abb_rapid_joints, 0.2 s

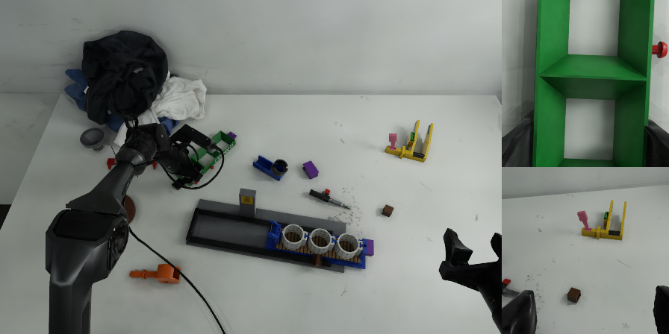R joints -8 31 -29 2 25 -2, 235 -324 262, 90 -12 -41, -12 -99 1, 63. L joints -7 137 -113 -16 53 37, 535 185 15, 27 -22 -94, -60 -80 1, 56. Camera 18 25 774, 57 0 -82, 0 -100 0
T_ROB_R: MoveAbsJ [-8.0,31.4,-29.0,2.5,25.4,-2.5], vmax, fine, tool0;
T_ROB_R: g_MoveTo 63.4;
T_ROB_L: MoveAbsJ [-6.5,137.4,-112.9,-16.0,53.2,37.4], vmax, fine, tool0;
T_ROB_L: g_MoveTo 56.5;

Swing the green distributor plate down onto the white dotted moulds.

T_ROB_R: g_MoveTo 64.4;
T_ROB_L: MoveAbsJ [-6.5,135.9,-113.9,-15.3,55.7,36.4], vmax, fine, tool0;
T_ROB_L: g_MoveTo 44.8;
